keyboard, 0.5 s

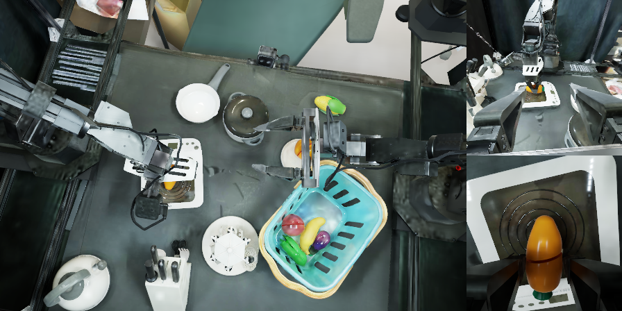R -154 728 142, 1 100 0, -99 1 15, 33. L 45 578 159, -100 4 5, 4 -9 99, 64. Camera 787, -1 97 24, 100 1 0

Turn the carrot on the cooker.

R> f1 w1 x33 L> x1
